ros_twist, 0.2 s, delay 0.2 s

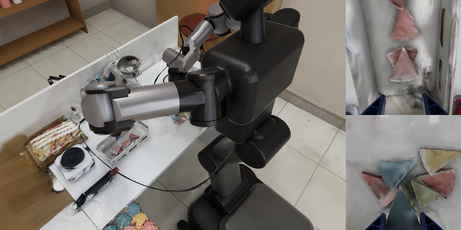R 285 29 104, 0 1 -100, 91 -41 -1, 32. L 339 386 121, -1 0 -100, -100 -7 1, 34. Camera -276 610 1011, 45 -44 -77, -70 -72 0

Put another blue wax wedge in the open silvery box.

right_twist: {linear: {x: 0.025, y: -0.054, z: 0.001}, angular: {x: 0.00, y: 0.00, z: 0.00}}
right_gripper: {position: 0.025}
left_twist: {linear: {x: 0.000, y: 0.000, z: 0.000}, angular: {x: 0.00, y: 0.00, z: 0.00}}
left_gripper: {position: 0.034}
